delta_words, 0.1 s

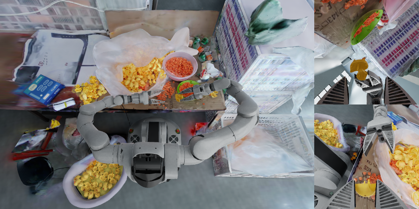R 178 1083 630, -76 64 8, -24 -39 89, 41. L 40 1096 644, 99 5 13, -7 -65 76, 76. Camera 1268, 0 89 46, 100 0 0

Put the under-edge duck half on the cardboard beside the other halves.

R right 48 up 3 away 9 tipaway 4 cw 3 tipright 13 close 11 L left 9 near 2 tipaway 0 open 2
